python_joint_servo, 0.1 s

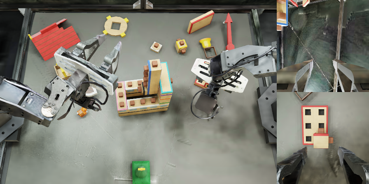R joints -7 -5 40 -18 61 -60, 88 -221 79, 22 -10 -97, -44 -90 -1, 53. L joints -23 -6 28 -98 -78 -112, 77 78 309, 85 -48 -22, 48 87 -5, 36. Camera -267 12 839, 38 0 -92, 1 -100 0
right.servo_j([-0.118, -0.091, 0.706, -0.313, 1.057, -1.046])
right.gripper.move(0.053)
left.servo_j([-0.405, -0.099, 0.484, -1.715, -1.363, -1.963])
left.gripper.move(0.036)

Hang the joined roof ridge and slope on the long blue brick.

right.servo_j([-0.123, -0.085, 0.710, -0.316, 1.061, -1.049])
right.gripper.move(0.054)
left.servo_j([-0.414, -0.097, 0.449, -1.768, -1.369, -2.025])
